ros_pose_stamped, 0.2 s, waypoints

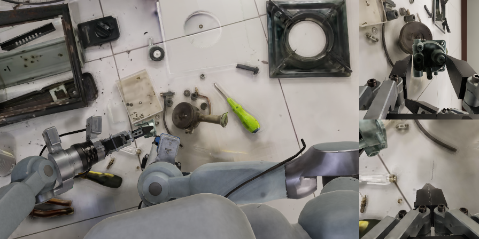R 245 -7 60, 27 -4 -96, -47 -88 -10, 0. L 318 10 109, 20 -90 -38, -8 -40 91, 39. Camera 100 -19 1474, 16 -4 -99, -25 -97 0
right_pose: {position: {x: 0.2450, y: -0.0071, z: 0.0599}, orientation: {x: -0.960, y: 0.246, z: -0.135, w: 0.016}}
right_gripper: {position: 0.0000}
left_pose: {position: {x: 0.3182, y: 0.0101, z: 0.1095}, orientation: {x: 0.831, y: 0.023, z: 0.108, w: 0.545}}
left_gripper: {position: 0.0390}

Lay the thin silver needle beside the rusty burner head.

right_pose: {position: {x: 0.2470, y: -0.0104, z: 0.0481}, orientation: {x: -0.946, y: 0.281, z: -0.161, w: -0.022}}
right_gripper: {position: 0.0120}
left_pose: {position: {x: 0.3184, y: 0.0102, z: 0.1095}, orientation: {x: 0.831, y: 0.023, z: 0.109, w: 0.545}}
left_gripper: {position: 0.0000}
